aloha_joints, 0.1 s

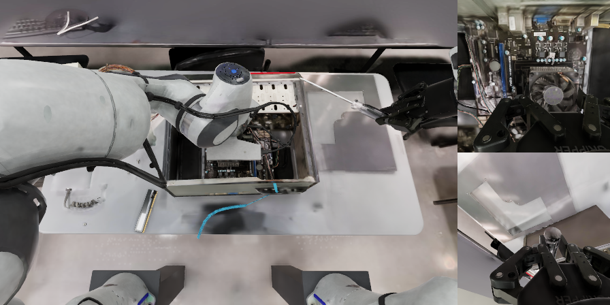R joints 45 -29 -61 -142 -5 133 -73, 466 -384 247, 20 33 -92, -87 50 -1, 27. L joints 1 22 -35 -127 13 137 -45, 425 13 65, -14 1 -99, -2 100 1, 71. Camera 169 20 797, 33 -1 -94, 1 -100 1
[0.017, 0.384, -0.605, -2.213, 0.229, 2.397, -0.783, 0.81, 0.780, -0.504, -1.064, -2.474, -0.079, 2.322, -1.267, 0.31]

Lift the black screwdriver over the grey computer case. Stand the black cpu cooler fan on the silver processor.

[0.008, 0.426, -0.597, -2.191, 0.248, 2.414, -0.809, 0.35, 0.780, -0.504, -1.064, -2.474, -0.079, 2.322, -1.267, 0.00]
